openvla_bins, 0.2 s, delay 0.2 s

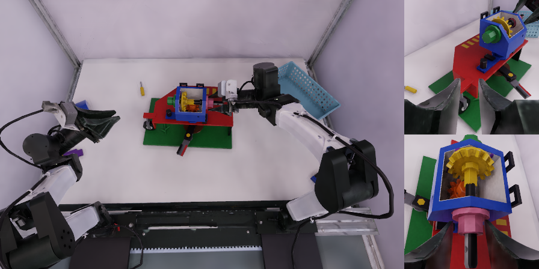R 33 -106 755, -95 -1 31, 2 -100 3, 38. L -273 -58 692, 76 -62 18, 64 68 -35, 20. Camera 837, 1 -47 -88

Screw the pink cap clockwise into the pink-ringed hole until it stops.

128 128 127 129 128 128 114 128 128 128 128 128 128 56
